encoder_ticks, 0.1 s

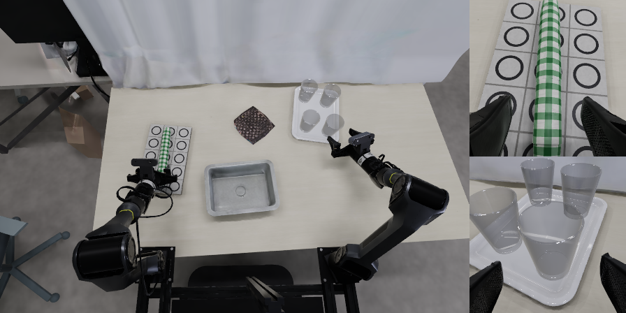R joints -46 118 -48 -59 -51 24, 449 -364 81, 85 31 -42, 34 -94 0, 85. L joints 6 88 -21 29 -17 -24, 317 318 77, 70 -2 -71, -2 -100 1, 66. Camera 11 59 981, 36 -2 -93, 0 -100 2
1520,3391,1501,1377,1469,2319,85,2118,3045,1812,2377,1857,1780,66

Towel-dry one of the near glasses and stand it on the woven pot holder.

1573,3454,1428,1432,1499,2314,84,2096,3176,1764,2233,1775,1911,65
